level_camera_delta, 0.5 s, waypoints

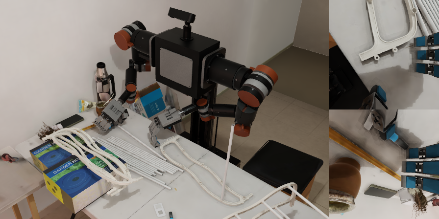R -364 1359 1800, -51 77 38, 76 20 62, 36, tips -99 -61 139, -106 -121 140, -70 -123 129, -44 -138 126. L 7 1333 1709, 21 98 5, -66 18 -73, 91, tips -103 50 143, -126 158 144, -99 177 142, -67 186 140. Camera 1380, 0 56 83, 100 0 0

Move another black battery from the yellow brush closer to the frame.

R500500500500500500499t500500500i500500500 L488511492499485503501t500500500i500500500m500500500r500500500
